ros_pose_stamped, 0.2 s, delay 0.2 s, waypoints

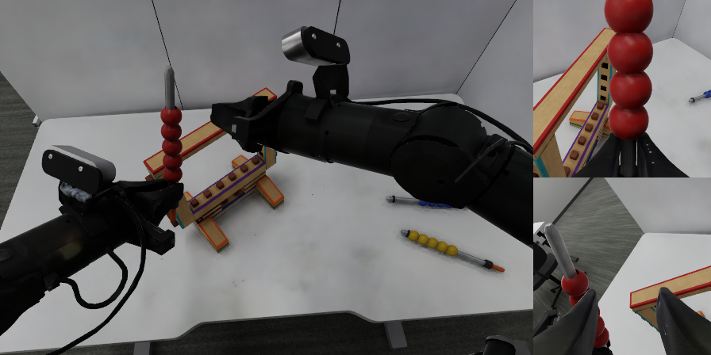R 272 34 418, 56 77 -30, 55 -62 -56, 37. L 227 126 330, 69 -57 -44, -59 -80 12, 10. Camera -3 8 704, 54 -2 -84, -5 -100 -1
right_pose: {position: {x: 0.2722, y: 0.0337, z: 0.4179}, orientation: {x: -0.797, y: -0.127, z: -0.417, w: 0.418}}
right_gripper: {position: 0.0374}
left_pose: {position: {x: 0.2270, y: 0.1263, z: 0.3297}, orientation: {x: 0.817, y: -0.234, z: 0.483, w: 0.213}}
left_gripper: {position: 0.0098}

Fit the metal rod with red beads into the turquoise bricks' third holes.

right_pose: {position: {x: 0.2722, y: 0.0337, z: 0.4179}, orientation: {x: -0.796, y: -0.128, z: -0.423, w: 0.415}}
right_gripper: {position: 0.0377}
left_pose: {position: {x: 0.2174, y: 0.0911, z: 0.3137}, orientation: {x: 0.863, y: -0.212, z: 0.374, w: 0.266}}
left_gripper: {position: 0.0000}
